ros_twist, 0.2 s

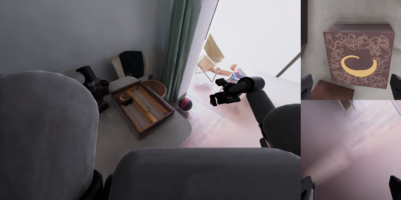R 491 -358 89, 45 -16 -88, 7 -97 22, 89. L 510 412 85, 14 15 -98, -65 -73 -20, 89. Base. Camera 61 62 543, 70 0 -72, 0 -100 0

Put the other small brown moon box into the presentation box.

right_twist: {linear: {x: 0.000, y: 0.000, z: 0.000}, angular: {x: 0.00, y: 0.00, z: 0.00}}
right_gripper: {position: 0.089}
left_twist: {linear: {x: -0.003, y: -0.028, z: -0.006}, angular: {x: 0.00, y: 0.01, z: 0.11}}
left_gripper: {position: 0.090}
cmd_vel: {linear: {x: 0.000, y: 0.000}, angular: {z: 0.00}}
